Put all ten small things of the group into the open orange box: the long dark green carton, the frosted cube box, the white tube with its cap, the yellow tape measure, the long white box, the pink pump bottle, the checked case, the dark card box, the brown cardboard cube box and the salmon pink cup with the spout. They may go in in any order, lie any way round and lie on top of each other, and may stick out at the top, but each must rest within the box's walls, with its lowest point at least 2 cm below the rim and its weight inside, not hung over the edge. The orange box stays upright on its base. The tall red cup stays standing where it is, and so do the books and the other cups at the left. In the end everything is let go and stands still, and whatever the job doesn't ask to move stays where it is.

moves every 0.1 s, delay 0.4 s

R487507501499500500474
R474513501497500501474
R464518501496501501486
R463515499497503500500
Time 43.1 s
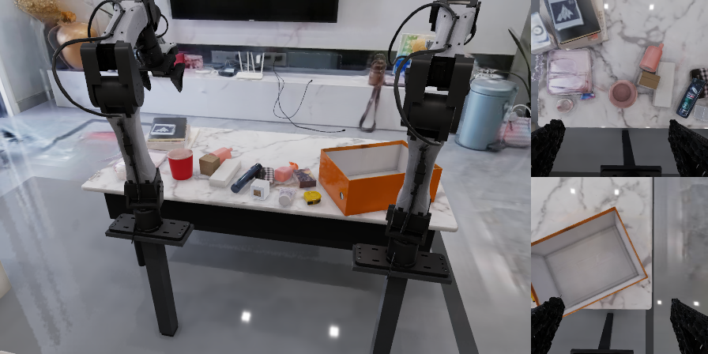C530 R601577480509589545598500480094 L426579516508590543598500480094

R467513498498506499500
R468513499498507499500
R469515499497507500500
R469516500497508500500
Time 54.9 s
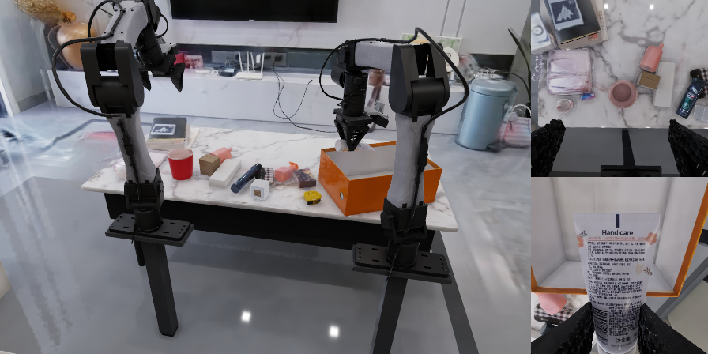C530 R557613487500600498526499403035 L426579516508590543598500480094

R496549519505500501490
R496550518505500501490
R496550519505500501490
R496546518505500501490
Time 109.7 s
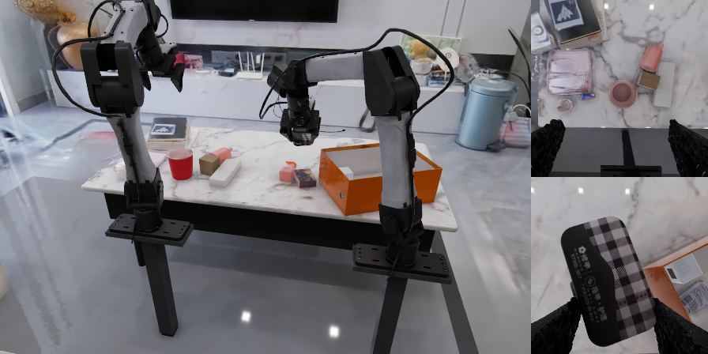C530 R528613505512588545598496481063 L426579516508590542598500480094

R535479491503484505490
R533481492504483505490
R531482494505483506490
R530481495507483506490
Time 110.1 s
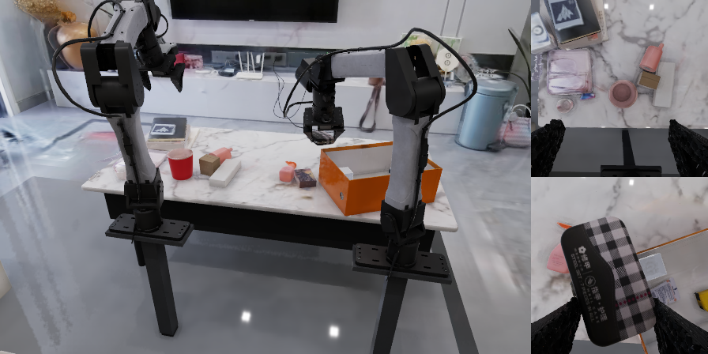C530 R544611501508591540600494493063 L426579516508590542598500480094

R529480497508483506490
R515480500509486505490
R512481501509487505490
R510484501509488505490
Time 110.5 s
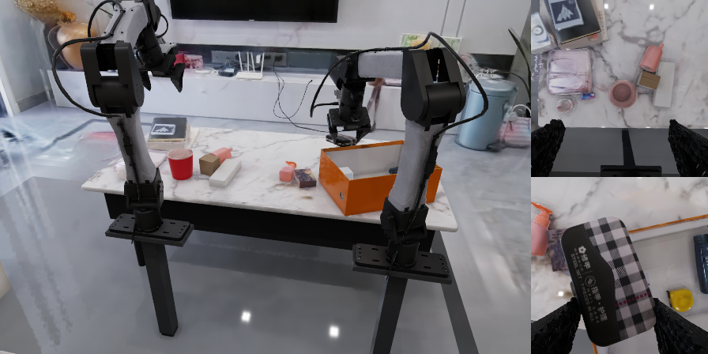C530 R559611498503593536600496504063 L426579516508590542598500480094

R513485501509489505490
R509483503509492505490
R503484505510492504490
R499487505510493504490
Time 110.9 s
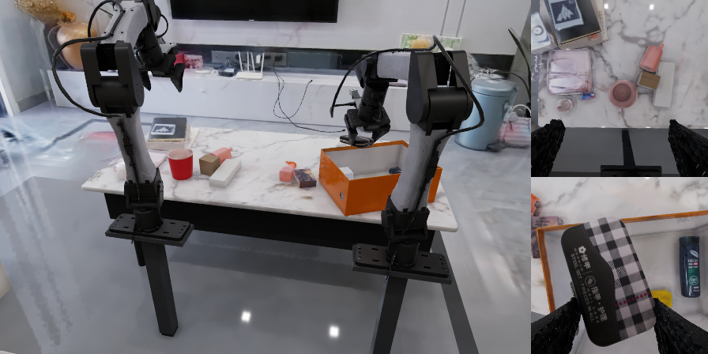C530 R568612496498594535599497514063 L426579516508590542598500480094

R501489505510495504490
R502487506510496504490
R501485508511497504490
R500484509511497504490
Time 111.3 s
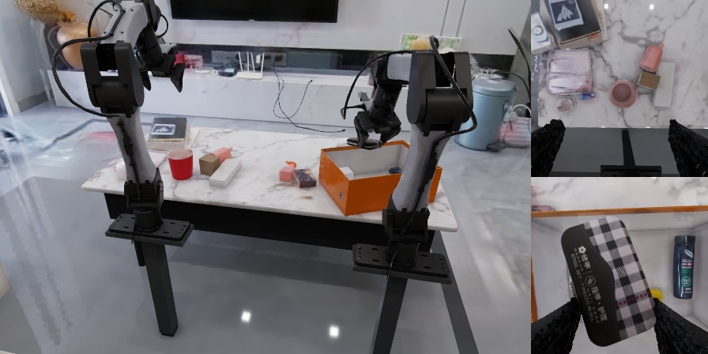C530 R573613495495594534598498520063 L426579516508590542598500480094

R499486508511497504490
R500486508510497504490
R498484508510497504490
R495482508510498503490
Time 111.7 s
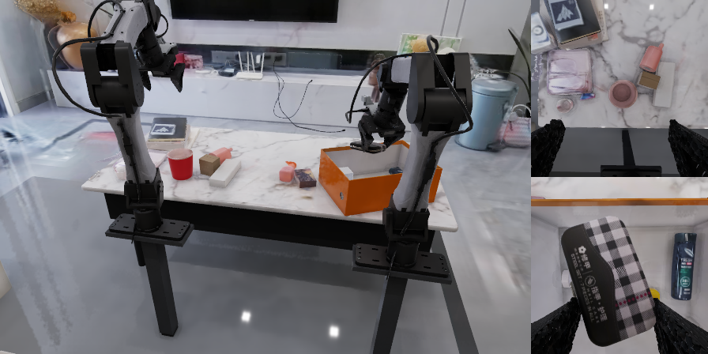C530 R576615494494594533598499522063 L426579516508590542598500480094

R493482508510498503490
R493482508510499503490
R493482508510499503490
R493482508510499503490
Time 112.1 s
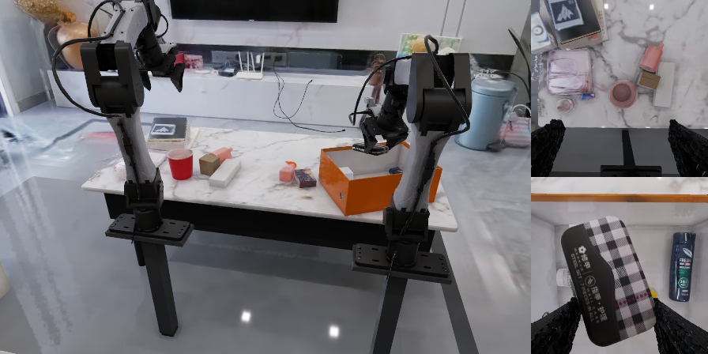C530 R577616494493594534597499523063 L426579516508590542598500480094

R494483507509499503490
R495488505506500502490
R497495503503500502490
R499499502
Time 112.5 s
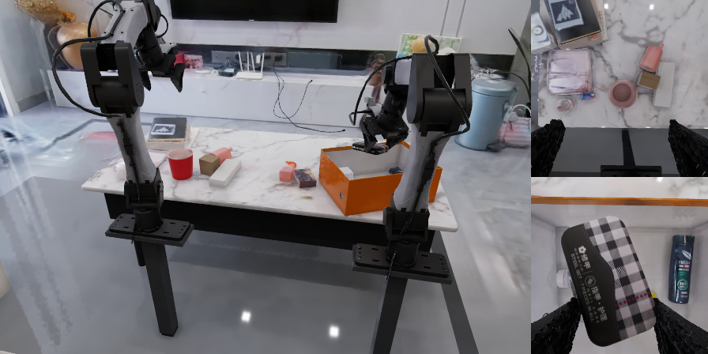C530 R577615495492593537597499524063 L426579516508590542598500480094

hold
hold
hold
hold
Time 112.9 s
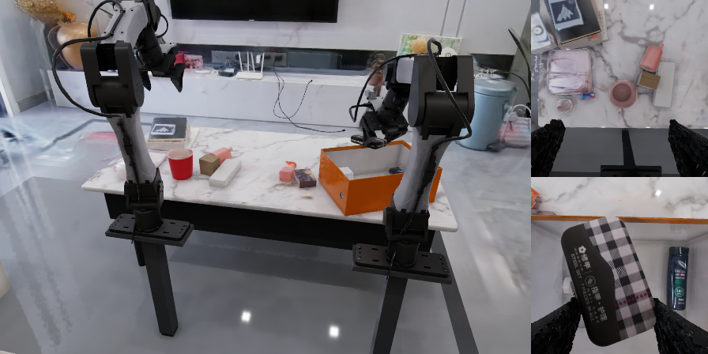C530 R576612496489590542597500525063 L426579516508590542598500480094

R508509491500505499490
R516517483501508499490
R521528482502512499490
R524531489505515498490
R520533505507516497490
